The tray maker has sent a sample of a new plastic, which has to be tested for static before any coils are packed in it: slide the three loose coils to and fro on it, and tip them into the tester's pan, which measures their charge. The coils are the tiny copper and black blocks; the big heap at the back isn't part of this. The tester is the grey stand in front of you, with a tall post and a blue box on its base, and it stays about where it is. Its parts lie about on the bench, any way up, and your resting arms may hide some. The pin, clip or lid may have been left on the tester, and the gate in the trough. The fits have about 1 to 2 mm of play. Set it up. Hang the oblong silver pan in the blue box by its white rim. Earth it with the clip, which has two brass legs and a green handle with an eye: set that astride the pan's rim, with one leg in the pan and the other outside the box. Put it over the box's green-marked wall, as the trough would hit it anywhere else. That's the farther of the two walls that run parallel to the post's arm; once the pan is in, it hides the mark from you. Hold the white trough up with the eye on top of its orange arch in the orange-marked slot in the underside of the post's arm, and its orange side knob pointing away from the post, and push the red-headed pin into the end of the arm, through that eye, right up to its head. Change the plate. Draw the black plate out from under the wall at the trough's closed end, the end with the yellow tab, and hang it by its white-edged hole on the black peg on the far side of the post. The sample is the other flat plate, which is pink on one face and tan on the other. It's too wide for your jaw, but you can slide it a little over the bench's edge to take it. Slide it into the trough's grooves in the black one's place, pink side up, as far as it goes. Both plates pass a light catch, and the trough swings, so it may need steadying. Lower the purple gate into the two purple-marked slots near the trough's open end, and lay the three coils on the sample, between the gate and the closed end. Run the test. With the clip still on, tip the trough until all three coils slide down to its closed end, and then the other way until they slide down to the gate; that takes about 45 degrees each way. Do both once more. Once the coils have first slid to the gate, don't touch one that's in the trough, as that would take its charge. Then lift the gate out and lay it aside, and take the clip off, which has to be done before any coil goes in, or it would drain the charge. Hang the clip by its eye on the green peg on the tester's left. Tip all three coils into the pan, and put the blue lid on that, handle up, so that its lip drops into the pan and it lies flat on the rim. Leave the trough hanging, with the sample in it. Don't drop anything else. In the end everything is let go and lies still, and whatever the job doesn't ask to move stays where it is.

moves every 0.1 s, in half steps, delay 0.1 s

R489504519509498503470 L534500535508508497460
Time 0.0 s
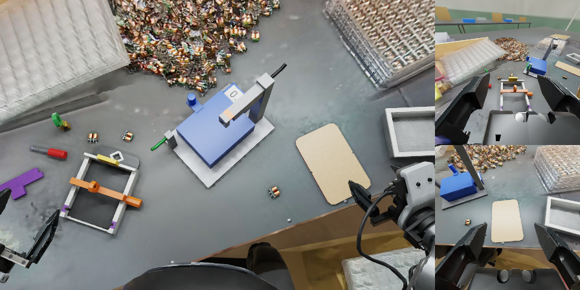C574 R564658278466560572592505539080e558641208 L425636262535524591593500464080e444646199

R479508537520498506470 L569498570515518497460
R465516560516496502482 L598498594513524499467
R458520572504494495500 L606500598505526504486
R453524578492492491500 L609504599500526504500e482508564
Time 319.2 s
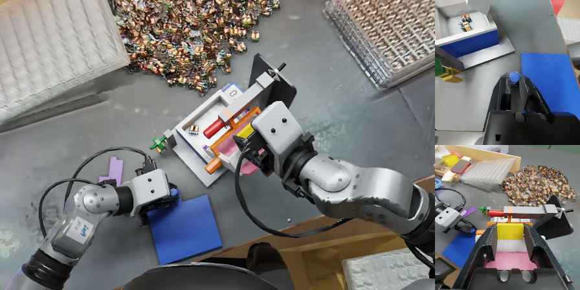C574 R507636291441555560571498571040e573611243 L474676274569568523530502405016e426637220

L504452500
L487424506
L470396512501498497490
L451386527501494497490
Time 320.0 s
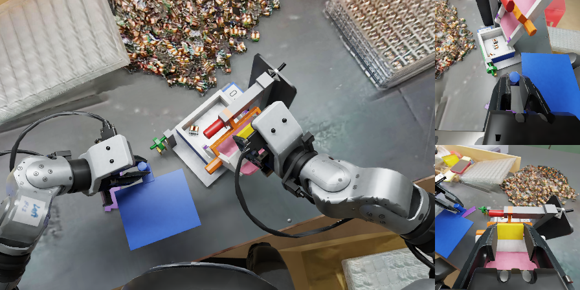C574 R507636291441555560571498571040e573611243 L462651283568568528535503407016e420627226

L427486568499482498490
L445494547498486501490
L459496536498490501490
L476496518501494502490
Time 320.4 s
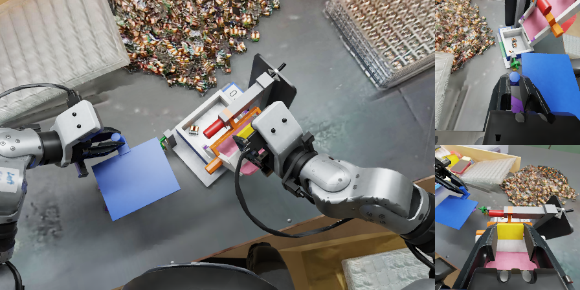C574 R507636291441555560571498571040e573611243 L452649293566567534544501410016e420625231

L485496510
L493494504
L493490507
L493490507
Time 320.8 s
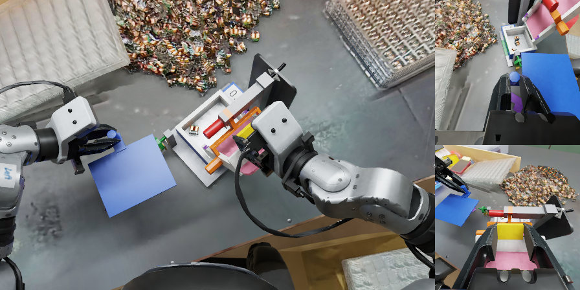C574 R507636291441555560571498571040e573611243 L450649294566567534545501411016e420625232

L494490506
L494490506
L494490506
L494490506
L494490506
L494490506
L494490506
L494490506
L494490506
L495494503
L498496501
hold
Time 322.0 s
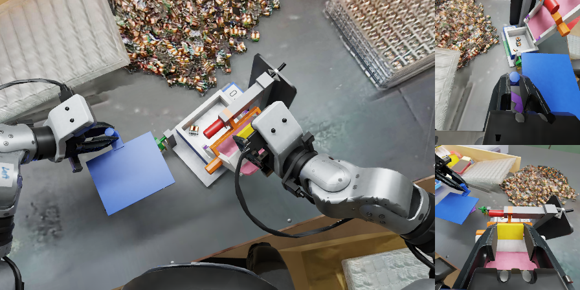C574 R507636291441555560571498571040e573611243 L450648295565567535546502411016e420624233

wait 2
L511498536500492500490
L521496570501484502490
L529502593499476503490
L527516590496474505490
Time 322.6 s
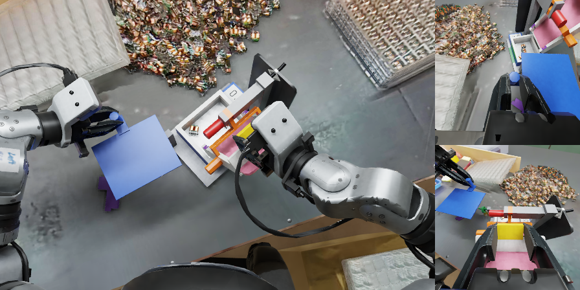C574 R507636291441555560571498571040e573611243 L452645303564565541550505414016e423624239

L538518585496476505490
L547518581497478507490
L561516573499482506490
L568514568499486506490
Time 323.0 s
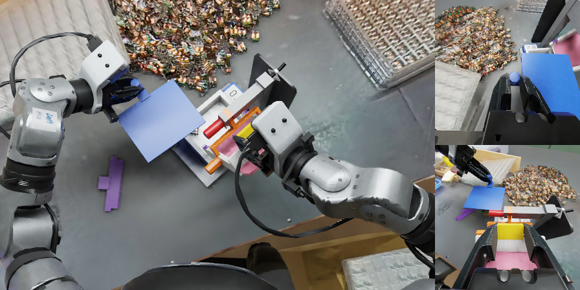C574 R507636291441555560571498571040e573611243 L461646318557566549561506421016e432625251

L569526560500488507490
L566536555500488507490
L541552531502492506490
L519556511503498505490
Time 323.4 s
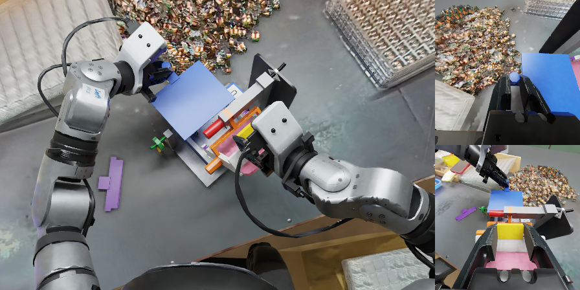C574 R507636291441555560571498571040e573611243 L472651328552567553567506426016e443625259

L506542501505502504490
L512528500
L513510501
L513502501
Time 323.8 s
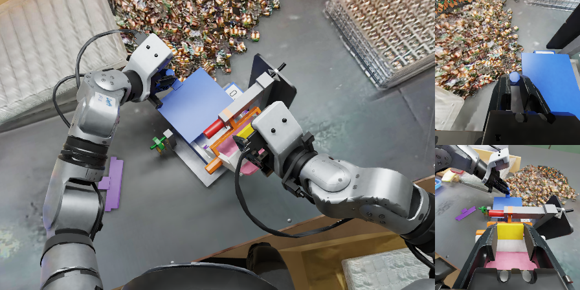C574 R507636291441555560571498571040e573611243 L472659328550568554568507427016e444629259

L513498501
L513498501
L513498501
L513496501
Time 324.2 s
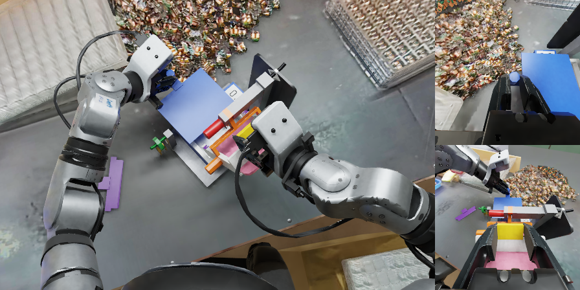C574 R507636291441555560571498571040e573611243 L472659328550568554568508427016e445629258

L514496500
L514496500
L514496500
L514496500
L514496500
L510496501
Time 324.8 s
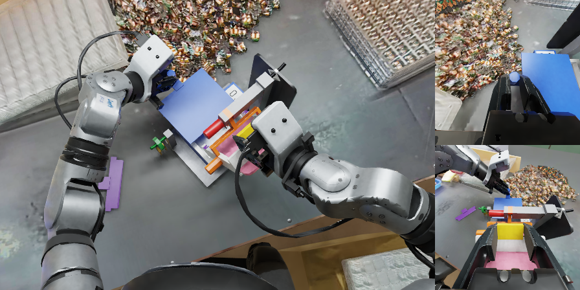C574 R507636291441555560571498571040e573611243 L472659328550568554568508427016e445629258

L510496501
L510496501
L510496501
L510496501
L510496501
L508494502
L506494501
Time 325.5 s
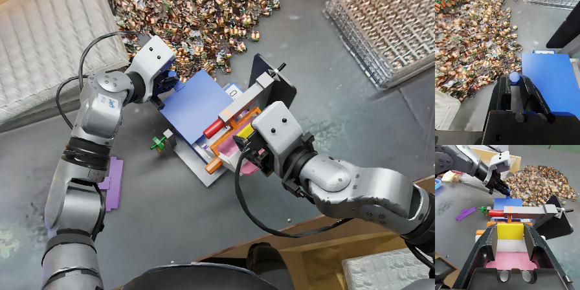C574 R507636291441555560571498571040e573611243 L473659328550568554567508427016e445629258

L504496502
L503496501
hold
hold
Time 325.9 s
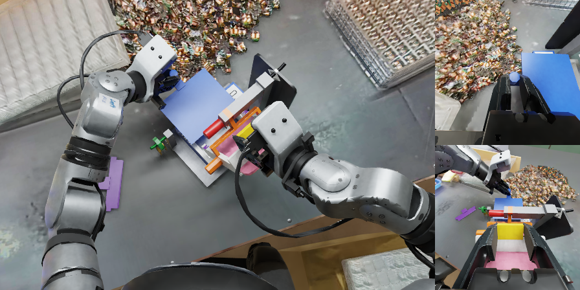C574 R507636291441555560571498571040e573611243 L473659328551567554567509426016e445629258

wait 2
L507514493499498498490
L516526485
L515524486
L517514482496498498490
L519508481
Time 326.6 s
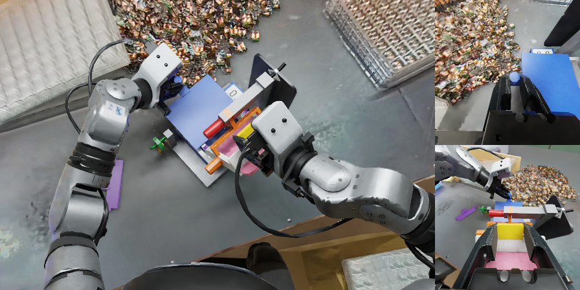C574 R507636291441555560571498571040e573611243 L475662326550568554567509427016e445632257

L523510476495500496490
L516506485
L513504487
L513506487497498495490
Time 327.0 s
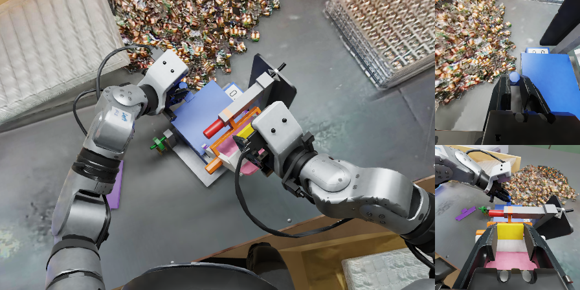C574 R507636291441555560571498571040e573611243 L478663323550568553568508427016e446633256

L514506484497500495490
L515504486
L511504488
L511506488
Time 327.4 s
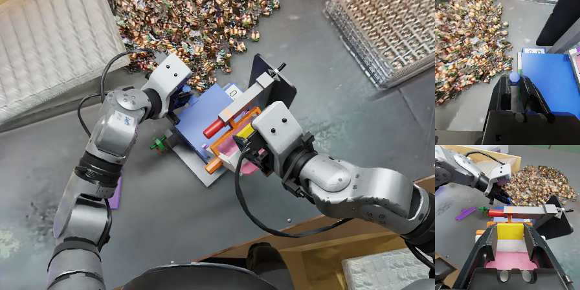C574 R507636291441555560571498571040e573611243 L480663322551568553568507427016e446635255

L511506488497500495490
L510506489497500495490
L506504491
L506504494
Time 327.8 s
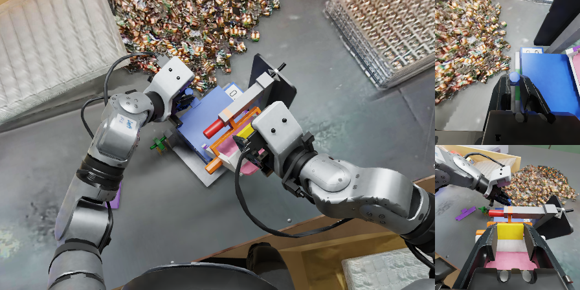C574 R507636291441555560571498571040e573611243 L481664320551568553568506427016e446635254

L504502495
L502504496
L502504496
L502504496
L502504496
L502504496
L502504496
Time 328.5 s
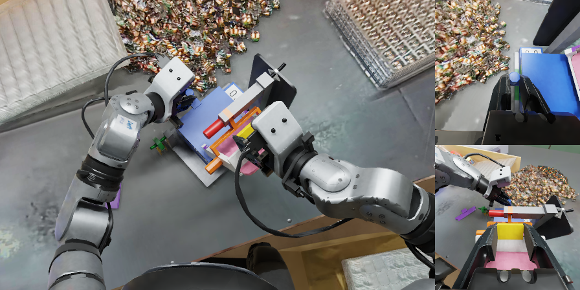C574 R507636291441555560571498571040e573611243 L481664320551568553568505427016e446636254

L502502496
hold
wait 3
L500502500
L500504500
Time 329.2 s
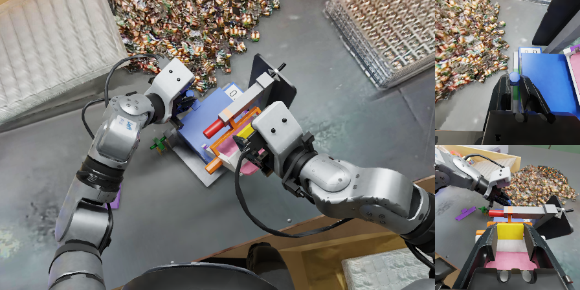C574 R507636291441555560571498571040e573611243 L481664320552568552568504427016e446636254

L503506501
L501508502
L500508500
L498508501
L500508500
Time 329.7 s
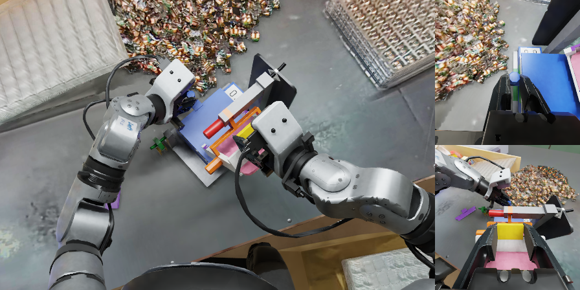C574 R507636291441555560571498571040e573611243 L482665320552567552568504427016e446636254

L500508500
L498506501
L498506501
L498506501
